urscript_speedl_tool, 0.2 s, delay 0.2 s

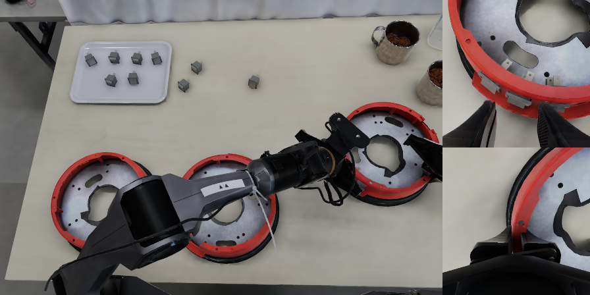R 394 797 258, 1 100 -3, -74 3 67, 9. L 194 758 281, 45 83 34, 61 -1 -79, 33. Camera 853, -6 92 39, 100 7 0

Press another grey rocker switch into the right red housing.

speedl(in_tool([0.000, 0.000, 0.000, 0.00, 0.00, 0.00]), a=5) # right
rq_move(255) # right
speedl(in_tool([0.024, -0.097, 0.012, 0.08, 0.01, -0.12]), a=5) # left
rq_move(142) # left
